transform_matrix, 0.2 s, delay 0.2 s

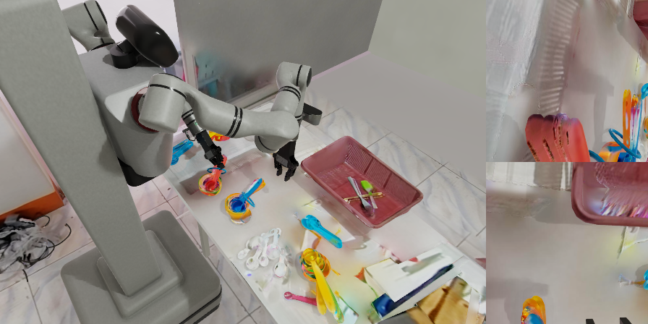R 313 -297 135, -15 -14 -98, 8 -99 13, 28. L 203 -101 68, 6 -78 -62, 17 -61 78, 3. Camera -220 -798 966, 41 55 -73, 80 -60 0
right matrix: 0.985 0.080 -0.151 0.313 0.059 -0.989 -0.137 -0.297 -0.161 0.126 -0.979 0.135; gripper: 0.028
left matrix: 0.984 0.167 0.063 0.203 0.153 -0.606 -0.781 -0.101 -0.092 0.778 -0.622 0.068; gripper: 0.003

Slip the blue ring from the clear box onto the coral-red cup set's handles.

right gripper: 0.029
left matrix: 0.984 0.167 0.063 0.203 0.153 -0.606 -0.780 -0.101 -0.092 0.777 -0.622 0.067; gripper: 0.018
